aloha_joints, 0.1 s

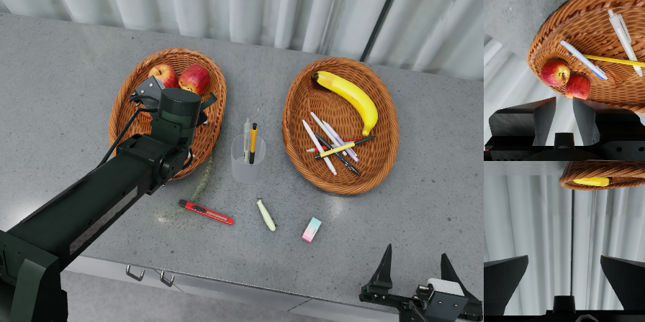R joints 0 3 1 -2 4 1, 245 -256 174, 100 -5 -6, 5 100 0, 84. L joints -15 104 69 -6 -22 -48, 490 184 134, 78 16 -61, -49 76 -42, 22. Camera 93 10 775, 42 5 -90, 14 -99 1
[-0.264, 1.810, 1.200, -0.105, -0.380, -0.846, 0.26, 0.002, 0.048, 0.022, -0.027, 0.064, 0.010, 1.00]

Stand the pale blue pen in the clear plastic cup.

[-0.200, 1.905, 1.403, -0.364, -0.341, -0.978, 0.27, 0.002, 0.048, 0.022, -0.027, 0.064, 0.010, 1.00]
